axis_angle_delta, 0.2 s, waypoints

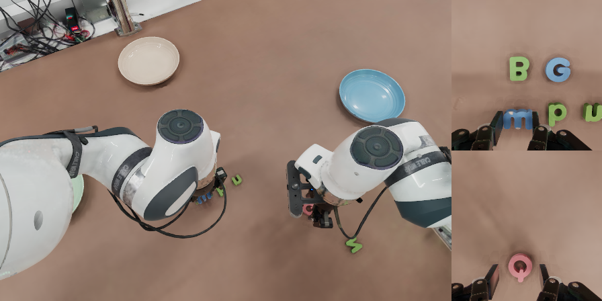R 143 -179 31, 0 0 -100, 87 -49 0, 50. L 300 53 31, 0 0 -100, 1 -100 0, 35. Camera 89 106 759, 37 -21 -91, -48 -88 1

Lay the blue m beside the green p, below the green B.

right position: 0.0 0.1 -1.2; rotation: 0.07 0.68 0.73 0.6; gripper: 5.1
left position: 0.2 -0.1 -1.1; rotation: 0.63 0.53 0.57 0.5; gripper: 0.0
